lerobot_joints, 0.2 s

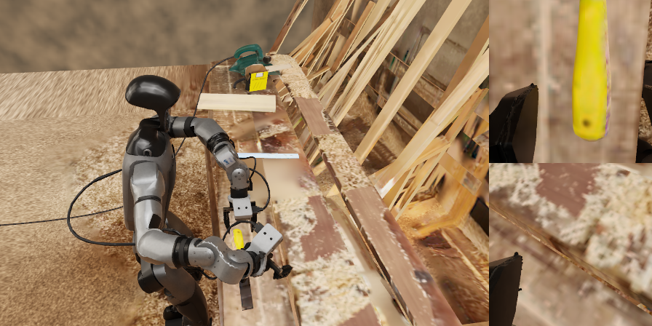R joints -16 -75 -16 21 40 33 67, 311 -328 140, 68 49 -55, 56 -83 -4, 80. L joints -122 -7 -92 44 -85 59 -30, 239 -170 79, -1 -36 -93, -100 -1 1, 61. Camera 166 -857 829, 10 80 -59, 99 -12 0
{"right_j1.pos": -16.0, "right_j2.pos": -74.9, "right_j3.pos": -16.5, "right_j4.pos": 21.2, "right_j5.pos": 39.9, "right_j6.pos": 32.5, "right_j7.pos": 67.2, "right_grip.pos": 100, "left_j1.pos": -122.3, "left_j2.pos": -7.1, "left_j3.pos": -92.0, "left_j4.pos": 43.6, "left_j5.pos": -85.1, "left_j6.pos": 59.3, "left_j7.pos": -30.4, "left_grip.pos": 76}

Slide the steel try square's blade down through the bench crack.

{"right_j1.pos": -25.9, "right_j2.pos": -75.1, "right_j3.pos": -7.6, "right_j4.pos": 25.3, "right_j5.pos": 36.2, "right_j6.pos": 33.3, "right_j7.pos": 68.0, "right_grip.pos": 100, "left_j1.pos": -122.3, "left_j2.pos": -7.0, "left_j3.pos": -92.0, "left_j4.pos": 43.6, "left_j5.pos": -85.1, "left_j6.pos": 59.3, "left_j7.pos": -30.5, "left_grip.pos": 78}
